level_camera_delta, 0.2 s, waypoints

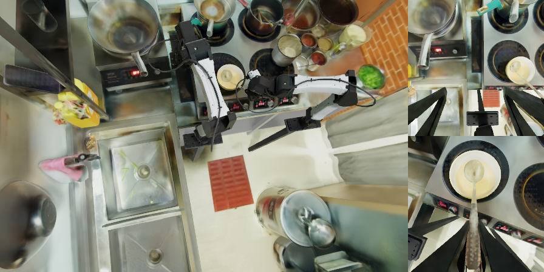R 314 892 461, -29 85 44, 85 2 52, 16. L 3 737 499, -9 89 45, 98 0 19, 98. Camera 1382, 10 97 23, 100 -10 0

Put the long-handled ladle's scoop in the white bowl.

R500510500502499497536
